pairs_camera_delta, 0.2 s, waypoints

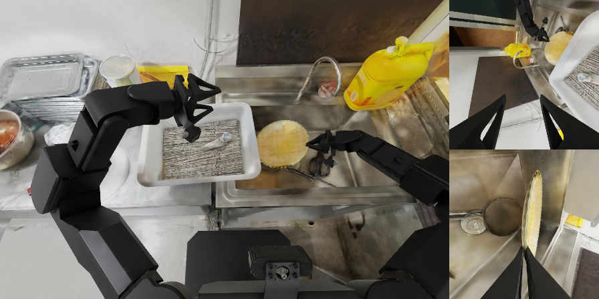R 359 -20 822, -72 7 70, -62 -52 -58, 5. L -31 -123 478, 84 -19 51, -34 54 77, 60. Camera 750, 1 -43 -90

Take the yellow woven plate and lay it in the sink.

R: position x=+1 y=+8 z=+21 rotation rx=-0.3 ry=+1.3 rz=-1.2 grip=-5 | L: position x=-3 y=-3 z=-1 rotation rx=+0.1 ry=-0.2 rz=-0.6 grip=+1
